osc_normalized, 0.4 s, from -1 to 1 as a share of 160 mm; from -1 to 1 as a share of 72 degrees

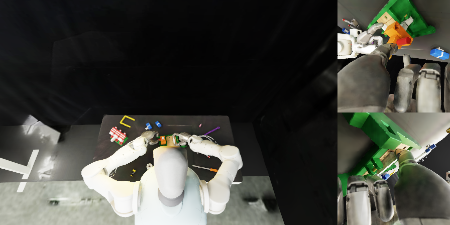R 473 -58 24, -7 65 -76, -99 -11 0, 53, tips -43 -64 205, -39 -128 205, -18 -76 102, 2 -77 94, 20 -85 82. L 455 86 126, 9 -49 -87, 99 17 0, 21, tips -44 85 194, -43 113 194, -20 77 100, 0 79 94, 18 86 83. Camera -91 25 1366, 54 -2 -84, -2 -100 1

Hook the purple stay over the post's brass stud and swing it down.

[-0.004, 0.004, 0.009, 0.002, 0.002, -0.001, -0.35, -0.014, 0.033, 0.003, -0.008, -0.018, 0.001, 0.000, 0.000, 0.000, 0.000, 0.000, 0.000, 0.000, 0.000, 0.000, 0.000, 0.000, 0.000, 0.000, 0.000, 0.000, 0.51, 0.000, 0.000, 0.000, 0.000, 0.000, 0.000, 0.000, 0.000, 0.000, 0.000, 0.000, 0.000, 0.000, 0.000, 0.000]
